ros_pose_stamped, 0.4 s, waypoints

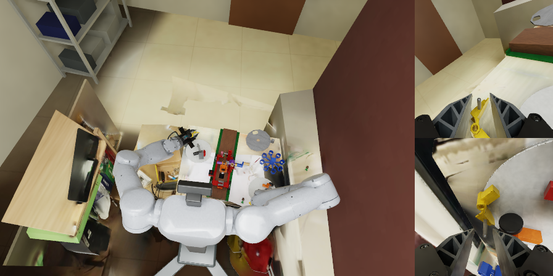R 262 -406 47, 48 -46 -75, 27 89 -37, 22. L 588 76 42, 73 -57 -38, -68 -63 -36, 22. Camera -155 -47 1355, 48 3 -88, 10 -99 2
right_pose: {position: {x: 0.2620, y: -0.4062, z: 0.0467}, orientation: {x: 0.081, y: 0.933, z: -0.221, w: 0.274}}
right_gripper: {position: 0.0223}
left_pose: {position: {x: 0.5883, y: 0.0762, z: 0.0417}, orientation: {x: 0.716, y: -0.423, z: 0.550, w: 0.071}}
left_gripper: {position: 0.0221}

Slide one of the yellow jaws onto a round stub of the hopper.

right_pose: {position: {x: 0.2616, y: -0.4057, z: 0.0459}, orientation: {x: 0.079, y: 0.933, z: -0.221, w: 0.272}}
right_gripper: {position: 0.0000}
left_pose: {position: {x: 0.5890, y: 0.0770, z: 0.0414}, orientation: {x: 0.716, y: -0.423, z: 0.551, w: 0.069}}
left_gripper: {position: 0.0000}
